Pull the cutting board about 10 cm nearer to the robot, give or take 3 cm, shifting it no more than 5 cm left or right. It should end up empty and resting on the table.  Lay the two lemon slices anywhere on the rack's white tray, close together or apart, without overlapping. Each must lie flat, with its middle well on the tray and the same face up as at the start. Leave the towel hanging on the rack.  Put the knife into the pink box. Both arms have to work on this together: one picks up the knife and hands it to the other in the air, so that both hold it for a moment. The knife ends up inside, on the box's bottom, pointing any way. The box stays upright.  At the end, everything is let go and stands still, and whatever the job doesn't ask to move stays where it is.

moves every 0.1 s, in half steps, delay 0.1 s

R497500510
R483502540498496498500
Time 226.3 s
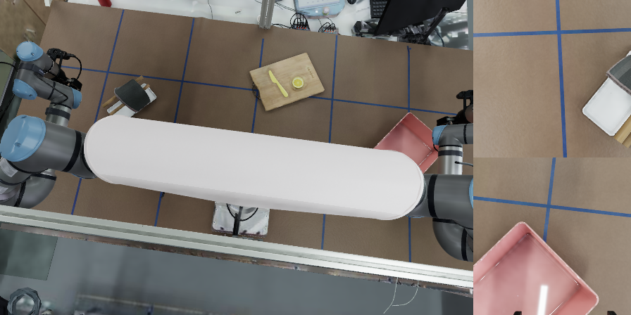C576 R733834372504600507600496498087 L319838417500600502599500484087

R461506586498494498500
R428512641496488496500
R386518693494484495500
R332528739494480495500
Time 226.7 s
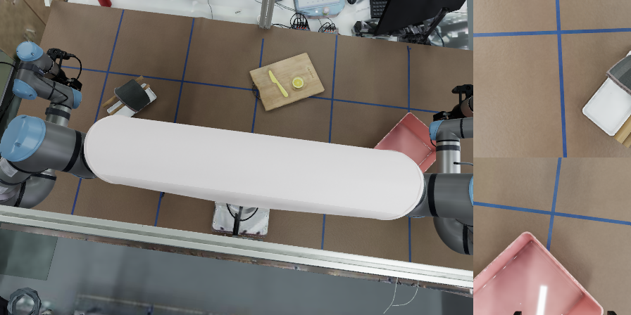C576 R728835383505600506600495501087 L319838417500600502599500484087

R354524695494484495500
R304530716495482494500
R347524656496486496500
R285530683496482496500
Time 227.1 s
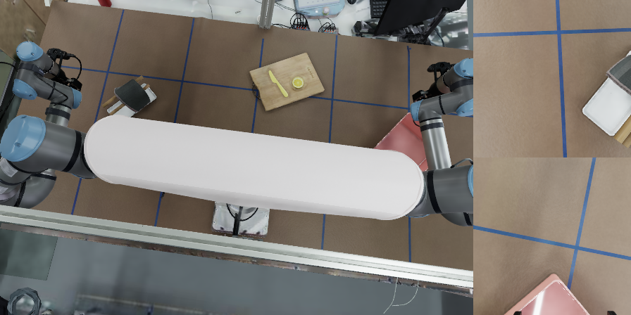C576 R709838409507600504599493509087 L319838417500600502599500484087

R329524637498486498500
R255532664496482498500
R304524623498486500500
R225532642496482500500
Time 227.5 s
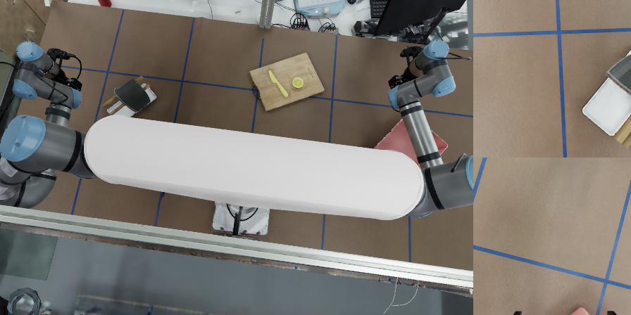C576 R685842427507600503599492515087 L319838417500600502599500484087

R280524605498486500500
R203528614496484502500
R264522583498488502500
R192524581496484504500
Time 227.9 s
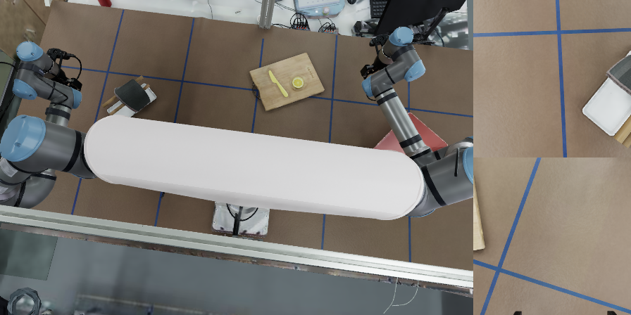C576 R655845441507600502597493522087 L319838417500600502599500484087

R258516557498488504500
R195516550498486504500
R264510532498488504500
R211508523499486506500
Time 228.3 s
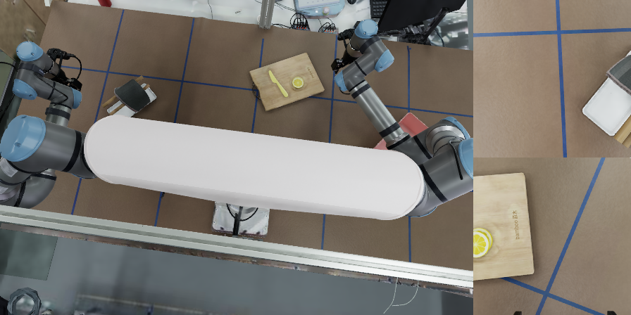C576 R623847449505600502596495527087 L319838417500600502599500484087

R280504513498490504500
R241500502497488506500
R232496489497488506500
R284496489498492504500
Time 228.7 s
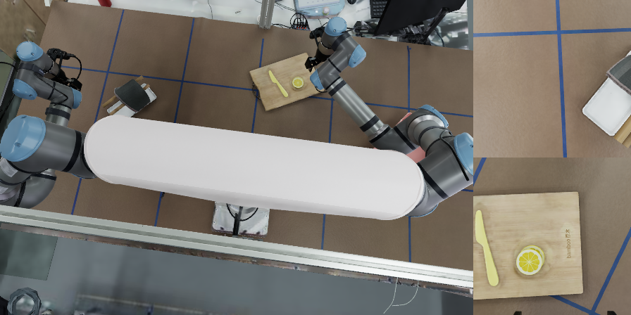C576 R594848450502600501595497532087 L319838417500600502599500484087

R298492481498492504500
R346492483498494504500
R392494485
R431496490
